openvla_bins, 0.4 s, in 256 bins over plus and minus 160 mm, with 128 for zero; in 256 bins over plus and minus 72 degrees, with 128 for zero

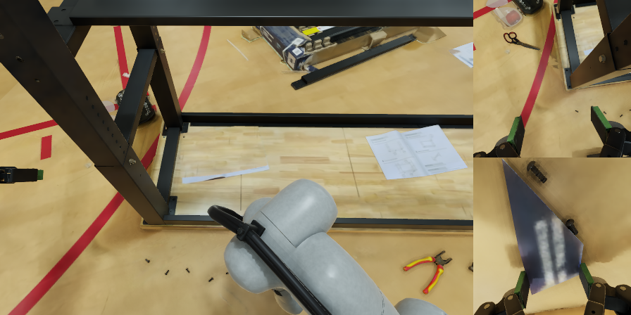R 180 394 1048, 12 40 91, -98 -11 18, 68. L -496 39 604, 3 5 100, 100 2 -3, 88. Camera 1118, -1 -53 -85

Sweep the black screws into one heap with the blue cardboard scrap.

100 144 118 131 138 142 158 128 128 128 128 128 128 255
